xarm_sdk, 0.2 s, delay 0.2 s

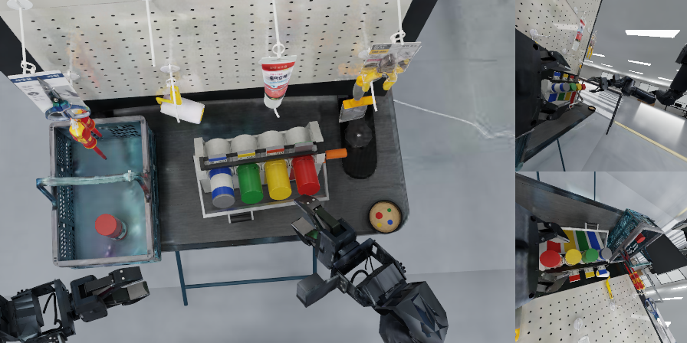R 513 -84 233, 70 60 -37, 50 -5 86, 63. L 390 218 256, 29 -96 -6, -31 -3 -95, 63. Camera 280 4 1603, 22 -1 -97, -4 -100 0
right.set_servo_cartesian([512.9, -84.0, 233.2, 113.4, -19.7, 122.3])
right.set_gripper_position(502)
left.set_servo_cartesian([390.3, 218.0, 255.7, -93.6, -17.7, -162.2])
left.set_gripper_position(503)

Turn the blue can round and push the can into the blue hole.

right.set_servo_cartesian([491.4, -53.1, 239.7, 114.4, -27.6, 119.2])
right.set_gripper_position(511)
left.set_servo_cartesian([393.0, 231.0, 269.4, -94.9, -5.5, -166.8])
left.set_gripper_position(508)
